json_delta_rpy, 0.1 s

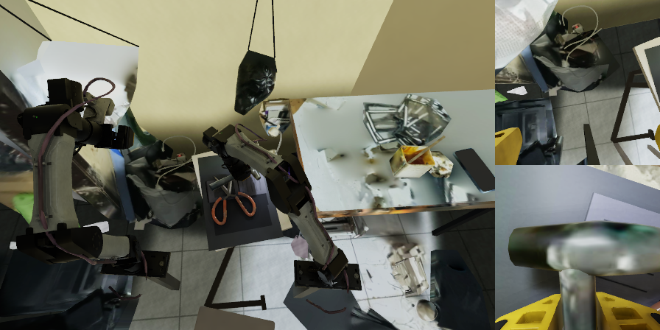R 331 -15 46, 13 -25 -96, -83 -55 3, 21. L 277 355 301, 46 -1 -89, -1 -100 1, 94. Camera -159 -50 947, 50 2 -86, 6 -100 1

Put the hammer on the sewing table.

{"right": {"position": {"x": 0.4, "y": 0.4, "z": 0.5}, "grip": 0.00}}
